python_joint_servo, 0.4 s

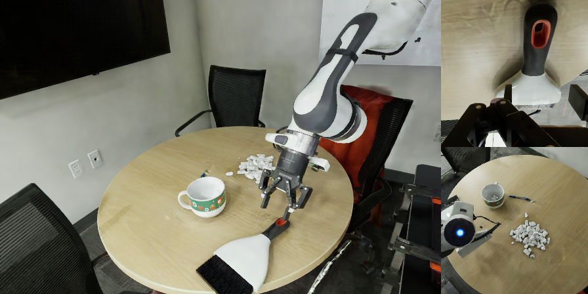R joints -53 49 48 -139 12 173 -107, 487 105 86, 12 57 -82, -98 21 0, 66. Camera 267 577 581, 55 -69 -48, -81 -57 -11
arm.servo_j([-0.928, 0.850, 0.835, -2.425, 0.204, 3.021, -1.871])
arm.gripper.move(0.066)

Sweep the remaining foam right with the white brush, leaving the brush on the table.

arm.servo_j([-0.815, 0.951, 0.760, -2.362, 0.197, 3.091, -1.885])
